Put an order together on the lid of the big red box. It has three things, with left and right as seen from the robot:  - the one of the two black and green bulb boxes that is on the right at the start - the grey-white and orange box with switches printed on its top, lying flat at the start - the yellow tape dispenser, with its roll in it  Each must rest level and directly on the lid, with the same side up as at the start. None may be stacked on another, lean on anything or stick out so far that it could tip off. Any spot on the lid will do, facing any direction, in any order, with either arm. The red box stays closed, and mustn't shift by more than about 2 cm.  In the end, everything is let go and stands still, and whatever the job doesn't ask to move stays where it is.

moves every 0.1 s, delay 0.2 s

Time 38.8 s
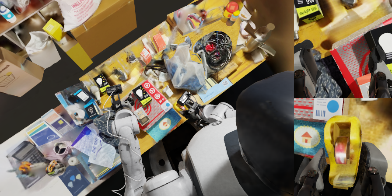C578 R537754294444580524556514582048e645727259 L460740306485572567597499523073e485720189

R497495505
R499498501
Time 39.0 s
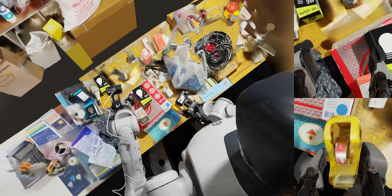C578 R535752295443580520549514586048e644728262 L460740306485572567597499523073e485720189

hold
hold
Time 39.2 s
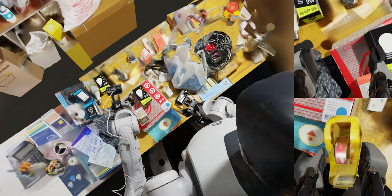C578 R535752295443580520549514586048e642728263 L460740306485572567597499523073e485720189

R486499506500503501490
R472500513500506501490
R469500513501507500490
R468499513501507500490
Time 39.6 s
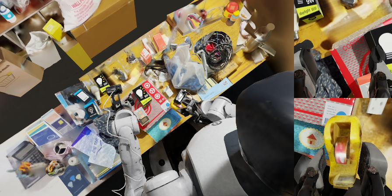C578 R530752298444579522553514584048e637729263 L460740306485572567597499523073e485720189

R468499512500507501490e466504512
R471499512500506501490e470501512
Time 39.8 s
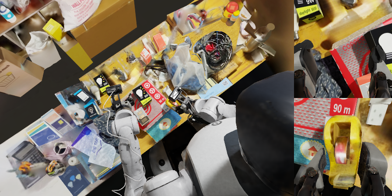C578 R524752300445580526558513581048e630731264 L460740306485572567597499523073e485720189

R482499508501503500490
R486504505500502500490
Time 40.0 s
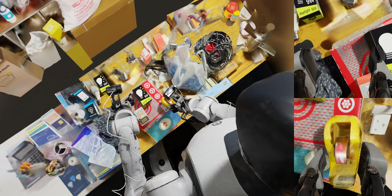C578 R519752303446579528561514578048e624731266 L460740306485572567597499523073e485720189

R487509505500503500490
R488508505
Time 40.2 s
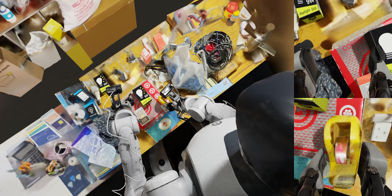C578 R516753304447579529563514577048e621731266 L460740306485572567597499523073e485720189

R490506504500502500490
R492505504
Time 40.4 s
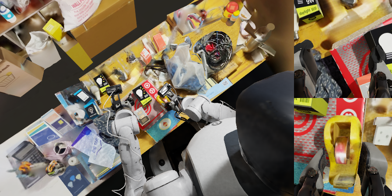C578 R514755305447580530564514576048e619731266 L460740306485572567597499523073e485720189

R493504503501502500490
R495503502
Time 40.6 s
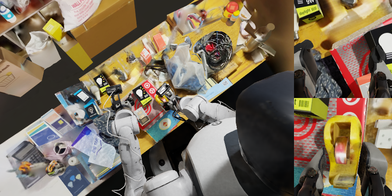C578 R512756305448580531565514575048e618731266 L460740306485572567597499523073e485720189

R497503501e501499506
R498505501e503499506
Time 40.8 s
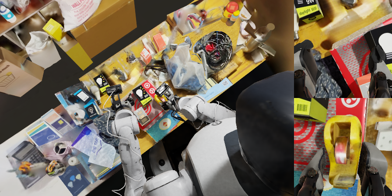C578 R511757306449580532566513574048e617731266 L460740306485572567597499523073e485720189

R500507501
R500505500
